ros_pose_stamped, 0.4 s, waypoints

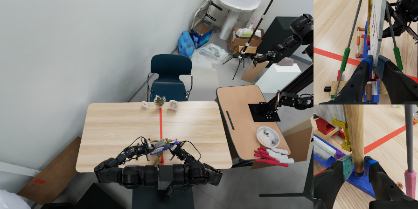R 252 -70 92, 68 66 -33, 73 -67 17, 13. L 220 36 161, 27 -87 -41, -96 -29 0, 3. Camera -97 46 1329, 49 -3 -87, -4 -100 1
right_pose: {position: {x: 0.2523, y: -0.0704, z: 0.0925}, orientation: {x: -0.726, y: -0.373, z: -0.553, w: 0.167}}
right_gripper: {position: 0.0133}
left_pose: {position: {x: 0.2202, y: 0.0358, z: 0.1615}, orientation: {x: 0.675, y: -0.498, z: 0.438, w: 0.324}}
left_gripper: {position: 0.0029}

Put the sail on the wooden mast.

right_pose: {position: {x: 0.2585, y: -0.0683, z: 0.0991}, orientation: {x: -0.721, y: -0.364, z: -0.565, w: 0.169}}
right_gripper: {position: 0.0000}
left_pose: {position: {x: 0.2201, y: 0.0330, z: 0.1566}, orientation: {x: 0.673, y: -0.499, z: 0.438, w: 0.326}}
left_gripper: {position: 0.0000}
